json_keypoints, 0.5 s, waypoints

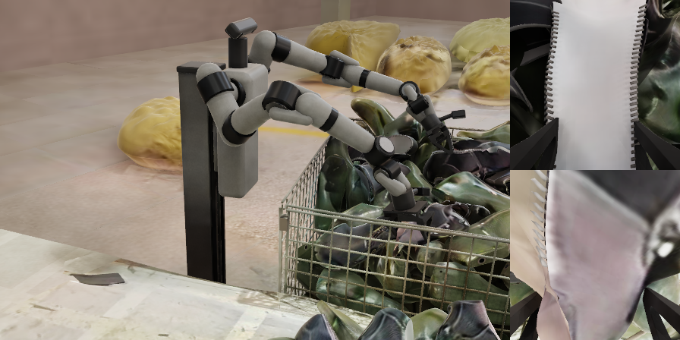R 611 -251 173, 29 5 -96, 89 -39 25, 80. L 688 206 273, 62 -34 -70, -8 -92 37, 58. Base. Camera 666 -1735 881, -30 89 -34, 95 32 0
{"right": {"points": [576.4, -256.9, 287.6, 566.7, -231.9, 160.4, 655.5, -270.5, 185.4]}, "left": {"points": [613.4, 247.3, 357.5, 684.6, 170.2, 287.5, 691.2, 242.1, 258.3]}, "base": [0.0, 0.0, 0.000]}

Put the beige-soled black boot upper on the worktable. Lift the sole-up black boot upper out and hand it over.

{"right": {"points": [561.9, -239.0, 391.2, 568.4, -228.0, 268.2, 621.6, -249.3, 283.5]}, "left": {"points": [581.0, 270.5, 448.0, 647.5, 203.4, 371.8, 655.9, 237.3, 358.4]}, "base": [-0.2, -0.1, 0.000]}
